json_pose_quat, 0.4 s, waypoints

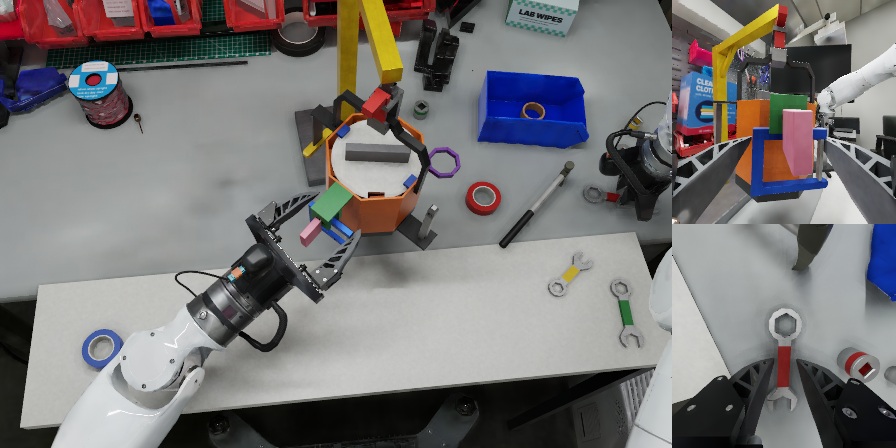R 541 -475 14, 11 -5 -99, 95 -28 12, 25. L 451 21 194, 58 -79 21, -80 -60 -3, 76. Camera 94 51 899, 44 -4 -90, -8 -100 0
{"right": {"position": [0.541, -0.475, 0.014], "rotation": [0.053, 0.799, 0.598, 0.030], "gripper": 0.025}, "left": {"position": [0.451, 0.021, 0.194], "rotation": [0.341, 0.554, -0.293, 0.701], "gripper": 0.076}}

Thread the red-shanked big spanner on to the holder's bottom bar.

{"right": {"position": [0.540, -0.474, 0.012], "rotation": [0.052, 0.800, 0.597, 0.030], "gripper": 0.021}, "left": {"position": [0.451, 0.021, 0.192], "rotation": [0.342, 0.555, -0.292, 0.700], "gripper": 0.073}}
